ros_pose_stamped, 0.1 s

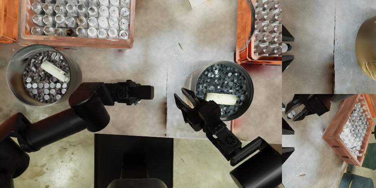R 285 -144 208, 62 46 -64, 59 -81 0, 23. L 293 -11 35, 0 -50 -86, -100 0 0, 26. Camera 301 15 867, -2 -4 -100, 1 -100 4
right_pose: {position: {x: 0.2854, y: -0.1444, z: 0.2077}, orientation: {x: -0.860, y: -0.280, z: -0.405, w: 0.134}}
right_gripper: {position: 0.0231}
left_pose: {position: {x: 0.2929, y: -0.0112, z: 0.0353}, orientation: {x: 0.684, y: -0.681, z: 0.183, w: 0.185}}
left_gripper: {position: 0.0264}

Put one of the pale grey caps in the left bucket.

right_pose: {position: {x: 0.2855, y: -0.1445, z: 0.2077}, orientation: {x: -0.860, y: -0.280, z: -0.405, w: 0.134}}
right_gripper: {position: 0.0224}
left_pose: {position: {x: 0.2929, y: -0.0112, z: 0.0325}, orientation: {x: 0.685, y: -0.681, z: 0.183, w: 0.185}}
left_gripper: {position: 0.0255}
